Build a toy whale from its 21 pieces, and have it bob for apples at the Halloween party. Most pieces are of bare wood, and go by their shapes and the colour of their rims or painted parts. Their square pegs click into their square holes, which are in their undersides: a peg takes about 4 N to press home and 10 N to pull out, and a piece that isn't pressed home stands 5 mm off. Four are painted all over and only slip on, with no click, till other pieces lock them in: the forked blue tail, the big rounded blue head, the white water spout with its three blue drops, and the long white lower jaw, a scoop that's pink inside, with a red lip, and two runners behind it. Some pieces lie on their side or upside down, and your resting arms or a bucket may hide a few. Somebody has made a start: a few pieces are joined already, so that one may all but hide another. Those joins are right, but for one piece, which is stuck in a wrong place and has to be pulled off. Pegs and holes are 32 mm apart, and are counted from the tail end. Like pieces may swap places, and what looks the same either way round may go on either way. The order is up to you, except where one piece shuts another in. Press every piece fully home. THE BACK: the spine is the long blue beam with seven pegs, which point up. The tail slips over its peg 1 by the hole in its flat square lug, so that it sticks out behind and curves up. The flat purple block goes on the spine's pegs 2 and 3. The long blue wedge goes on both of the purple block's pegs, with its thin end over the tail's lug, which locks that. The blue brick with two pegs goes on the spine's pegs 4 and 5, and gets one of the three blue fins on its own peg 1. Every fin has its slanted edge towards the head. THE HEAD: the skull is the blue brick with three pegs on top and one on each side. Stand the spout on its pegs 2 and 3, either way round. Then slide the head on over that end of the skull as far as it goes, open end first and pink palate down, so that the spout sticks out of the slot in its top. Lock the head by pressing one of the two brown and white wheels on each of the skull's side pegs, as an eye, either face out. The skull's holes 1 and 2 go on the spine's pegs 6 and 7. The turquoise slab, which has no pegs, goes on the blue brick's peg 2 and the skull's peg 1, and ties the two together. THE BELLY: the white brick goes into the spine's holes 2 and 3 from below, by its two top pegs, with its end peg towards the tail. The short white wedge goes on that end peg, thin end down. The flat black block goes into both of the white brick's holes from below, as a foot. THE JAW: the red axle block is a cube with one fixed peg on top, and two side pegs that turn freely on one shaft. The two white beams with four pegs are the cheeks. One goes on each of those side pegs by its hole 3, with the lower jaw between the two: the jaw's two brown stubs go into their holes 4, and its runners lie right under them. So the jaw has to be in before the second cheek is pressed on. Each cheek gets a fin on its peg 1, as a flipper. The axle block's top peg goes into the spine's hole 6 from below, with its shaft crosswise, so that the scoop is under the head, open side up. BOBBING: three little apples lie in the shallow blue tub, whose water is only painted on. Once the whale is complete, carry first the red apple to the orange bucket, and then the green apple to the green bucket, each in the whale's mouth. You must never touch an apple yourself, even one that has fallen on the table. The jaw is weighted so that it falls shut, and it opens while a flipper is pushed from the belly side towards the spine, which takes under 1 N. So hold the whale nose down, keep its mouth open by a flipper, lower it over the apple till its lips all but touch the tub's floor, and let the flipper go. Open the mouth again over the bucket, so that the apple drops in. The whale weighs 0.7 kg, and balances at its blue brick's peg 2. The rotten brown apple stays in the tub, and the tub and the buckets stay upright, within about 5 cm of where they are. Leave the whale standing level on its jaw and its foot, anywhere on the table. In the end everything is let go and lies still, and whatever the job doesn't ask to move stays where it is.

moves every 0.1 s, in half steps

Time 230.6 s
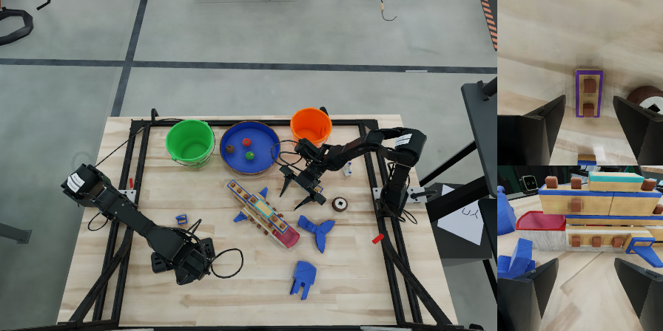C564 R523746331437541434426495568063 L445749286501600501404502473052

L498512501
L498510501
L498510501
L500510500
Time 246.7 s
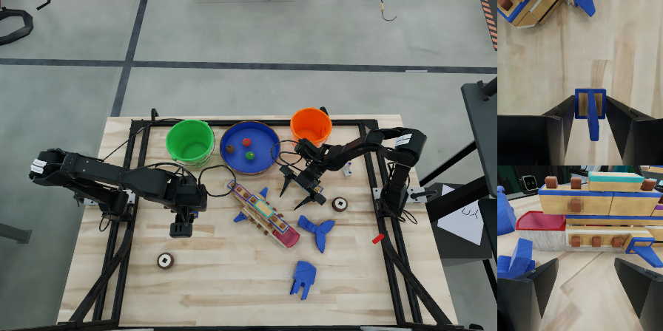C564 R523746331437541434426495568063 L451729320521598502498502400031

L585460502501538502490
L591466508501538502490
L592472510501540502490
L591478515500540500490
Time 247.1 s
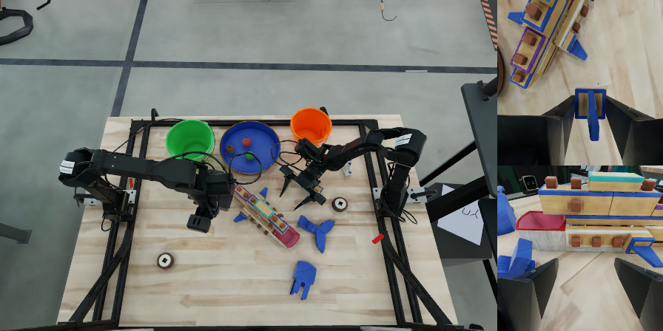C564 R523746331437541434426495568063 L469723322520598496472502404031

L589484519499540498490
L586490523499538498490
L580494524501536497490
L571500525501534497490
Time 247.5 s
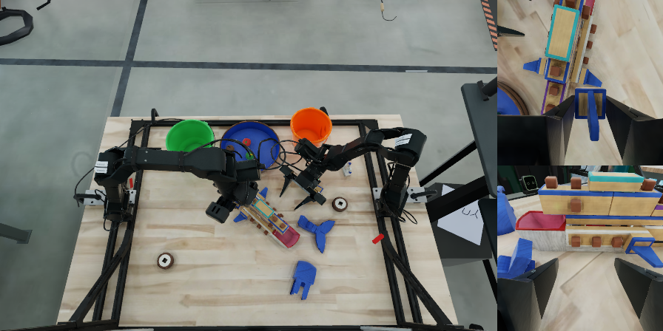C564 R523746331437541434426495568063 L486722326519598490448501414031

L562504526500530496490
L551508523500526496490
L542506519500520496490
L530506515499516498490
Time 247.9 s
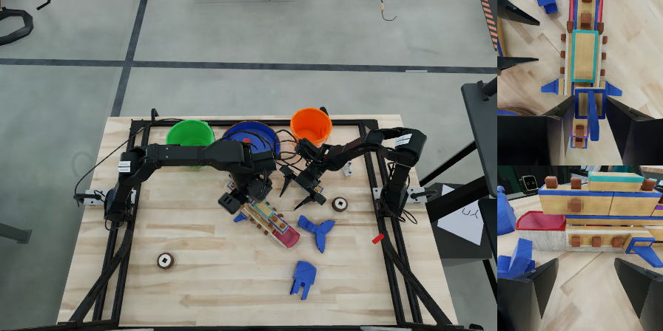C564 R523746331437541434426495568063 L496724330519597485435502424031

L517504509499510498490
L507502503
hold
hold
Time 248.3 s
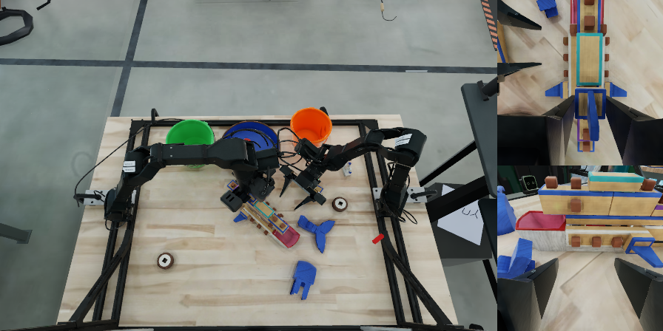C564 R523746331437541434426495568063 L497724331519597484432502426031

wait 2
L500506500
L500512500
L499516498500498500490
L500510500
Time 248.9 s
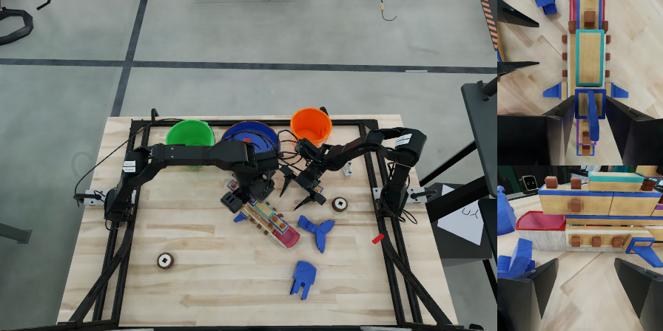C564 R523746331437541434426495568063 L497726331519597484433501426031

hold
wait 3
L501500502
L501504502502502499490
L500508500
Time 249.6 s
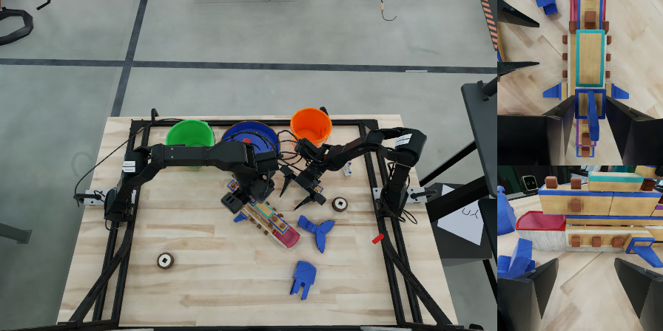C564 R523746331437541434426495568063 L497727331520597485433502426031

L500510500
L500510500
L500510500
L500508500
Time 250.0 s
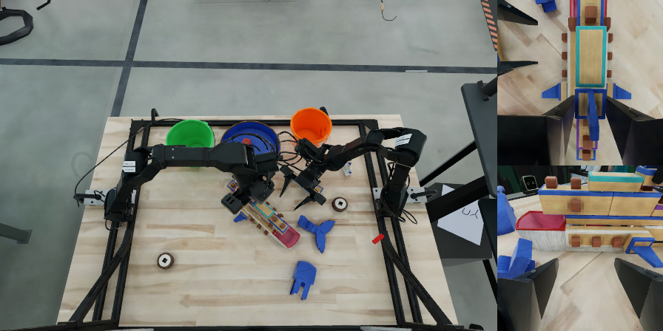C564 R523746331437541434426495568063 L497729331520597485433502426031

L498508501501500502490
L498510501
L497510502499498503490
L496512500
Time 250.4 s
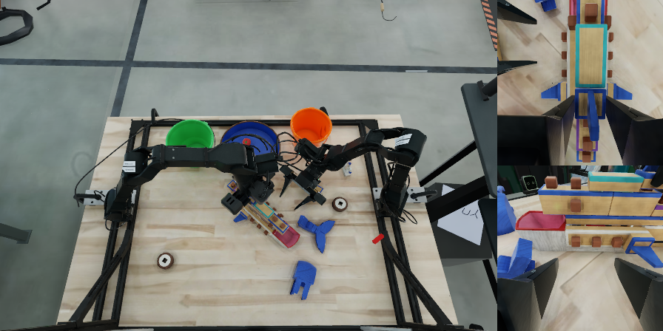C564 R523746331437541434426495568063 L497729331520597485433502426031

L496512500500500504490
L496514500
L496514500
L495514499500500504490
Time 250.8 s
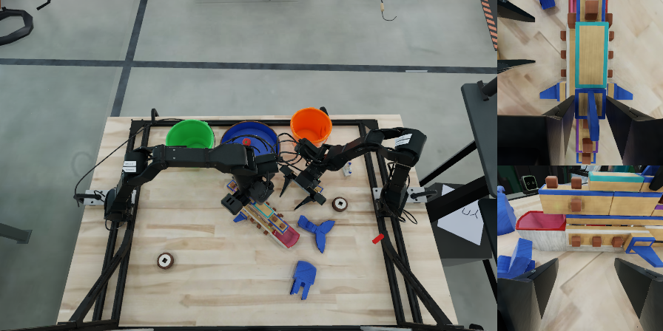C564 R523746331437541434426495568063 L497730331519597485433502426031

L493516500499500505490
L493516500
L496514500
L500500500500500500490
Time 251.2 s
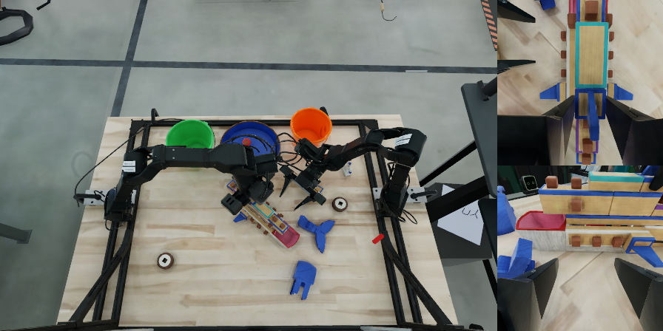C564 R523746331437541434426495568063 L497730331520597485433502426031

L500500500
L498504501
L497506499
L497508499
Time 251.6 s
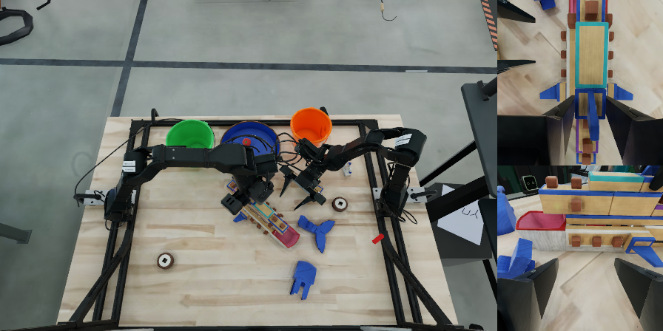C564 R523746331437541434426495568063 L497730331520597485433502426031

L497506499
L499504498498500501519
L502500499500500500519
L498492501500500500515
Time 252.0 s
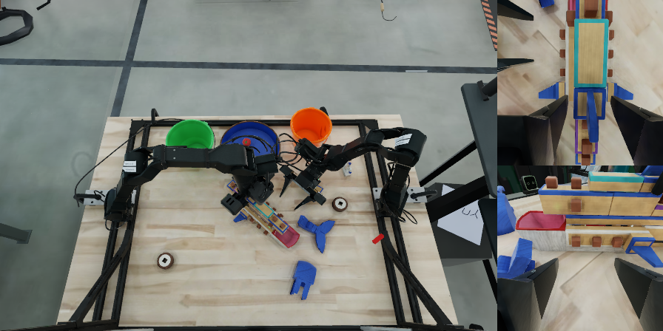C564 R523746331437541434426495568063 L497731331519597485433502426047

L497482502
L496474505
L494472506
L494474506
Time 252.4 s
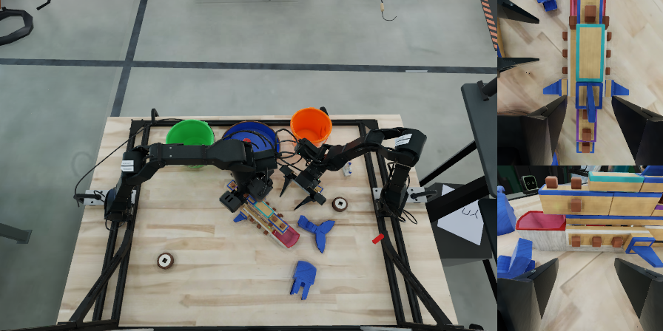C564 R523746331437541434426495568063 L496726332519597485433502426049

L493476504
L495454503
L497434499
L502424499500500500523
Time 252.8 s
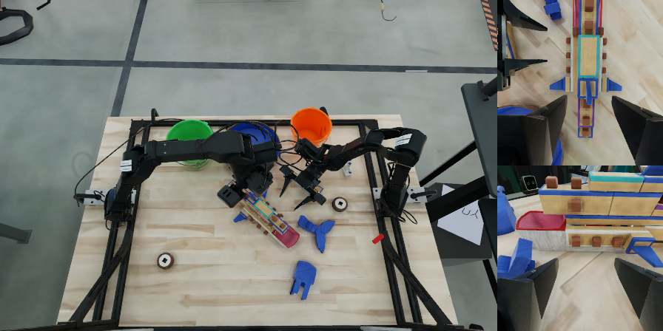C564 R523746331437541434426495568063 L496715333520597485433502426053

L500426500500500500523
L500456500500500500514
L499486498
L500504500
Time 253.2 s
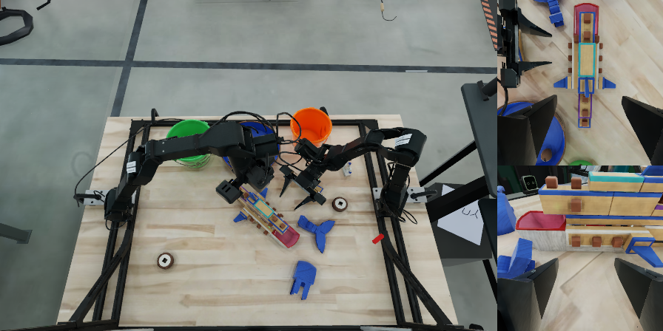C564 R523746331437541434426495568063 L496708333519597485433502426071

hold
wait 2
L498506489501502502500
L489518462501506509500
L476536426503510517500
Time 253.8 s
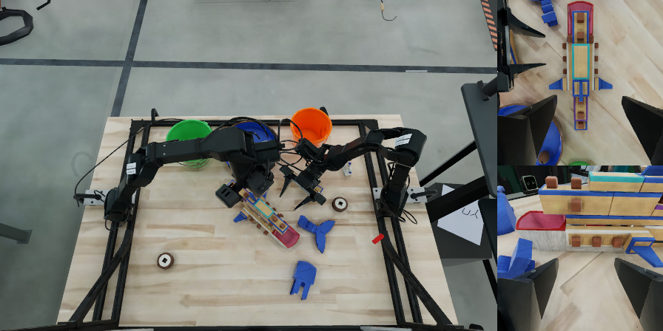C564 R523746331437541434426495568063 L494710328515598485431500428071

L458552392508514521500
L436568370512518528500
L414572361519522531500
L390574363524526532500
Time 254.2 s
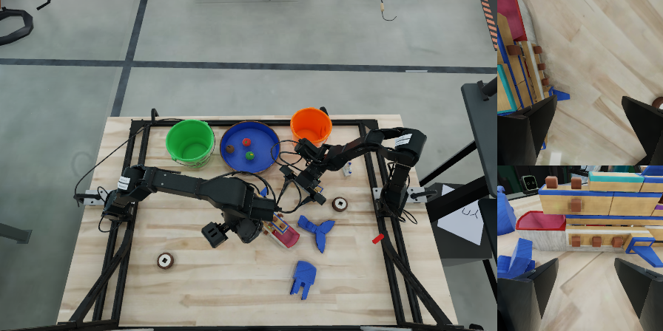C564 R523746331437541434426495568063 L480723302494600495422492438071

L368576374529528529500
L354572394535530523500
L348566421539530518500
L350558448540532513500
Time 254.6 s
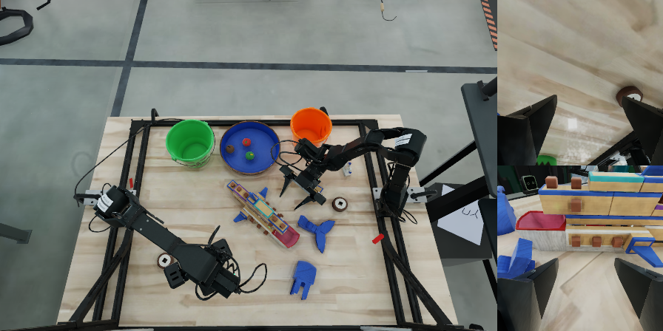C564 R523746331437541434426495568063 L451737282481596522411493454071

L361548471537530508500
L383538491532528502500
L406528503528524500500
L432518508521518499500
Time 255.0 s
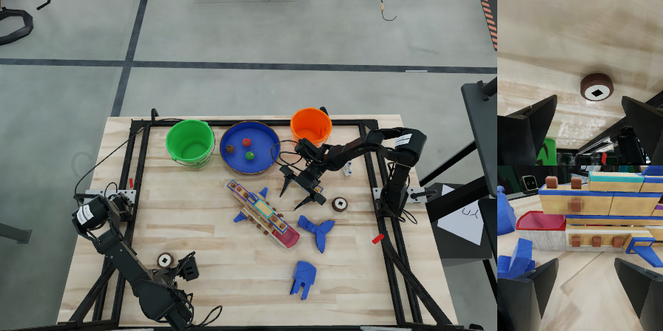C564 R523746331437541434426495568063 L429743280486588545404500471071

L460510508512510497500
L484502505503504498500
hold
hold
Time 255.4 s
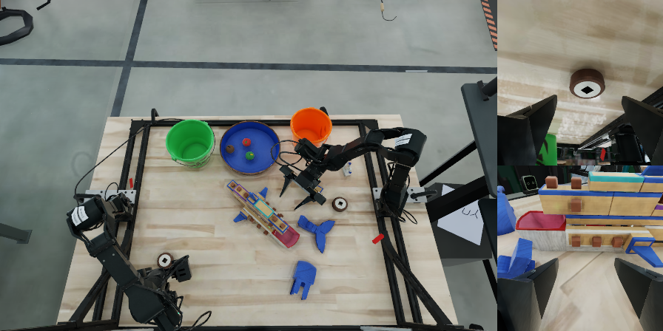C564 R523746331437541434426495568063 L426744280488587549403502474071

hold
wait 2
R500462500
R500424500
R500404500
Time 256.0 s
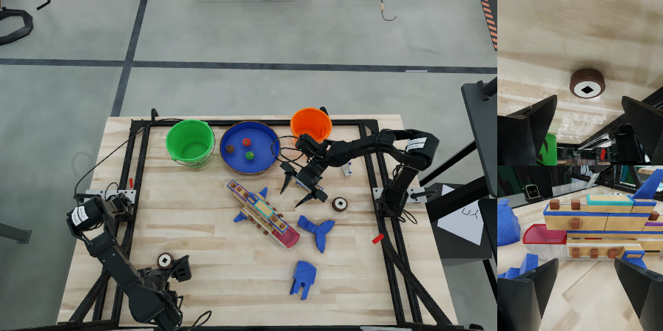C564 R523737332437542434426495568063 L426744280488587549404502474071

R502406499
R500406500
R502406499
R503406501500498500480
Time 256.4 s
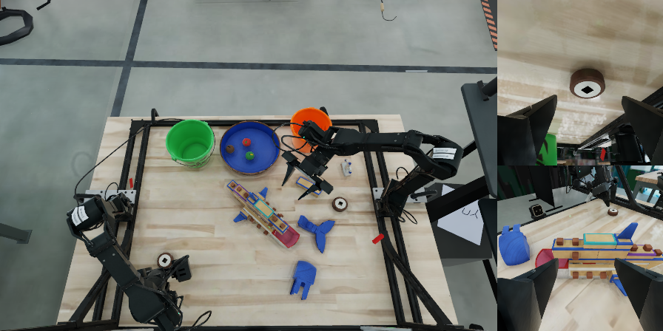C564 R523718332437542434426495567059 L426744280488587549403502474071

R502406499500498500480
R500442500500500500488
R500482500
hold
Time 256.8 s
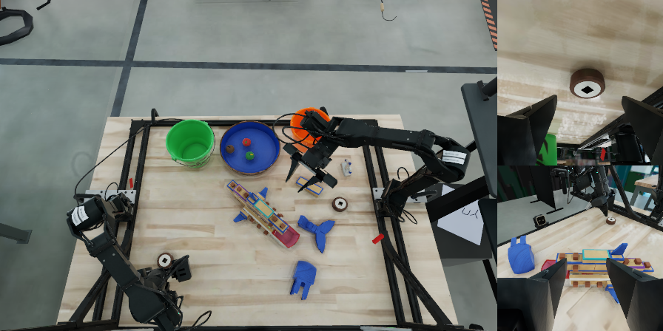C564 R523709332437541434426495567043 L426744280488587549403502474071

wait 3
R501502502499502498500
R502504508498506492500
R508510516497514483500
R511516526496522474500
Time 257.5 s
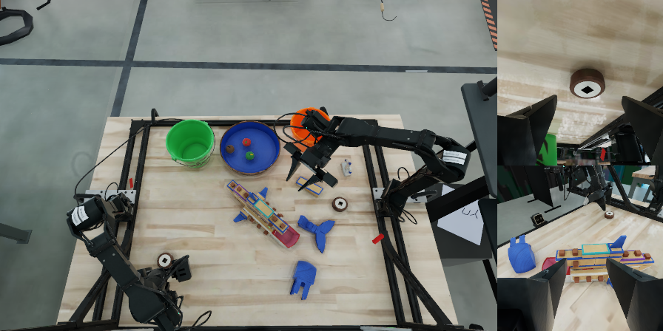C564 R524711334437545437430502572043 L426744280488587549403502474071

R516522535493530465500
R522526540490538460500
R531530547489544455500
R539534549489550451500
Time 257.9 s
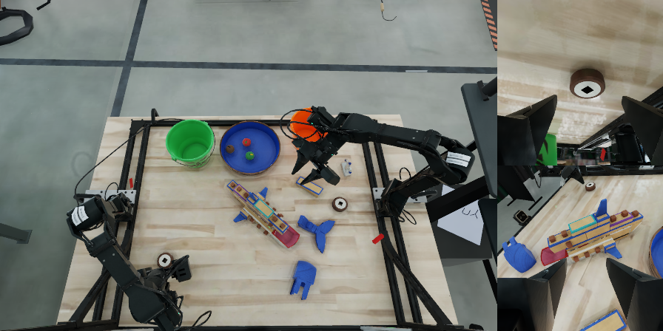C564 R529717343437560451455524586043 L426744280488587549403502474071

R547534551488556449500
R555532553487560447500
R562532553487564447500
R570528551487566447500
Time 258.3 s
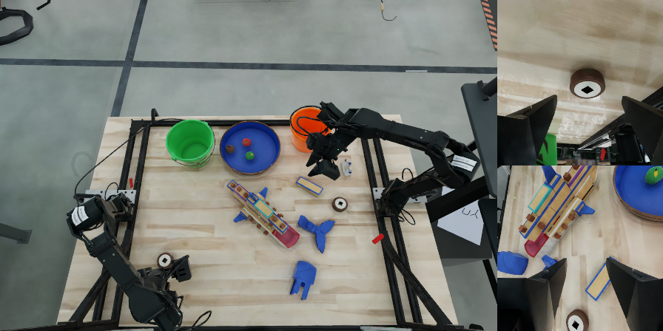C564 R542724353447579470506539592043 L426744280488587549403502474071

R576524548491568450500
R580520543492570451500
R584518538493570453500
R585514533495568456500
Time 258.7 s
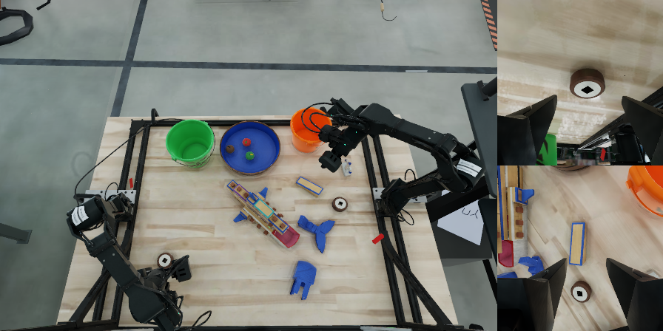C564 R559728362466593487559532574043 L426744280488587549403502474071

R585508528497564460500
R582504523499560463500
R574500518501556467500
R567498514503550470500
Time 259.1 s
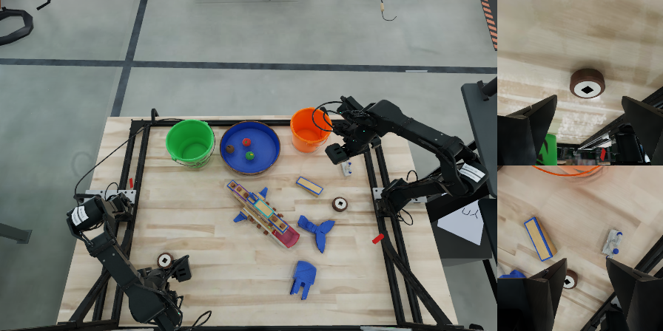C564 R575729366488599496589513544043 L426744280488587548403502474071

R557496510504542476500
R546496507505534481500
R534496505503524486500
R520498502502514492500
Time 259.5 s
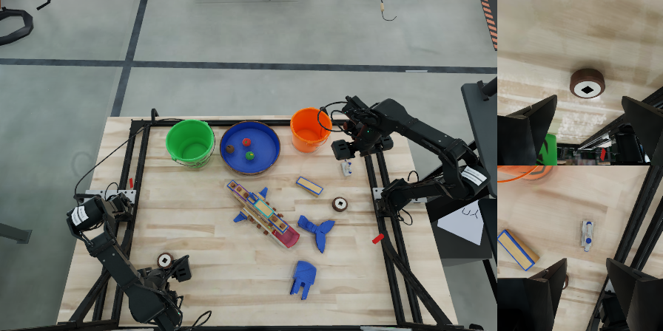C564 R584728367500600500597500525043 L426744280488587548403502474071

R508498502501506497500
hold
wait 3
R498512501
R496542505
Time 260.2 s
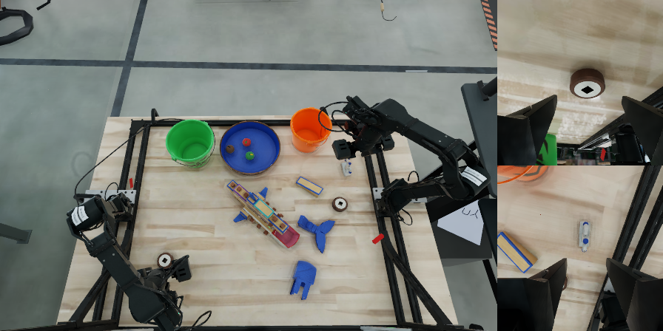C564 R584729367500600500597500523043 L426744280488587548403502474071

R496576505
R499594503
R502588496
R502560496
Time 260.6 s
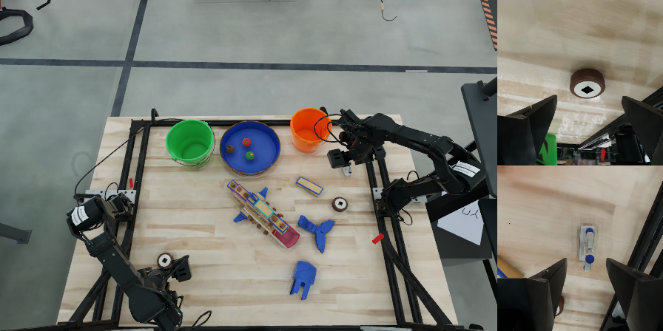C564 R584746367500600500597500523043 L426744280488587548403502474071

R502526499
R500506500
hold
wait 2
R502510503500502500500
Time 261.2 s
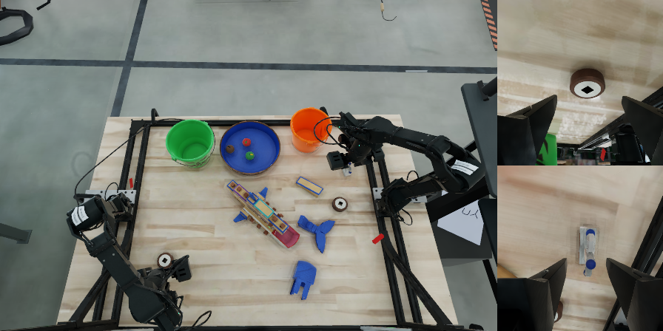C564 R584748367500600500597500523043 L426744280489587549403502474071

R504522507500506500500
R504530507500508500500
R501522506500506500500
R502522503
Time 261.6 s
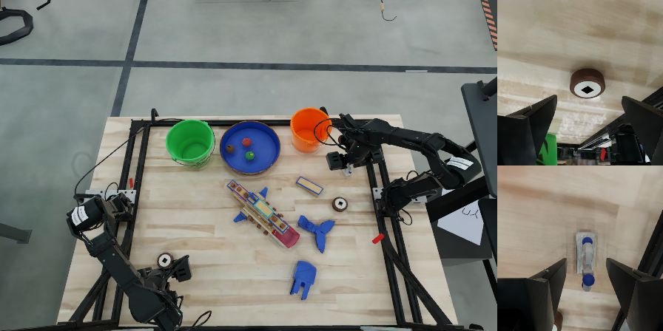C564 R585752368500600500598500519043 L426744280489587549403502474071

R501526502
R501518502
R500512500
R500514500
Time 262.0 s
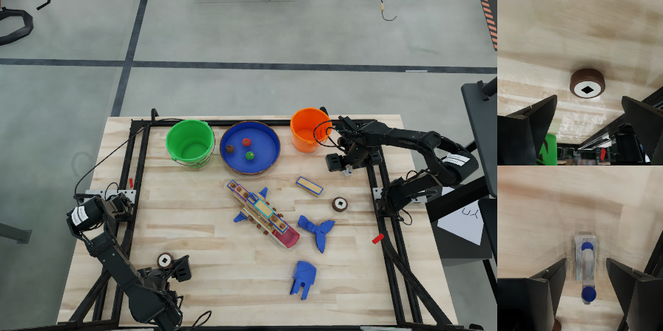C564 R585756368500600500598500519043 L426744280489587549403502474071

R500516500
R500510500
R501504502500500500465
R500502500500500500465
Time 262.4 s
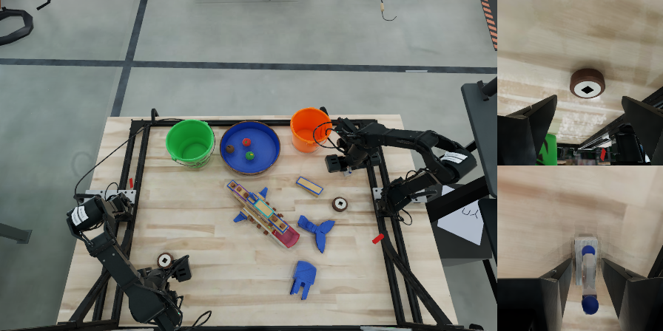C564 R585758368500600500598500519027 L426744280489587549403502474071

R500502500500500500477
R500502500500500500488
R500500500500500500488
R501502497499500498488
R501468497
R499434498
